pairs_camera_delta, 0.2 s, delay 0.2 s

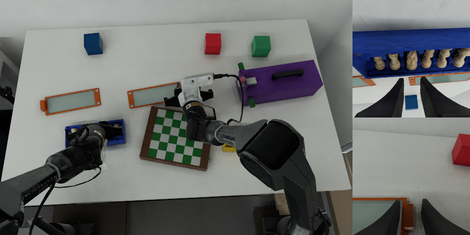R 23 -99 916, -16 -60 78, 98 -17 8, 26. L -224 29 845, -14 -22 97, -99 10 -12, 20. Camera 853, 0 -37 -93

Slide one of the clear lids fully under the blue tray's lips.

R: position x=-1 y=+7 z=+17 rotation rx=-1.2 ry=+1.2 rz=-1.0 grip=+1 | L: position x=+0 y=+0 z=+0 grip=-1
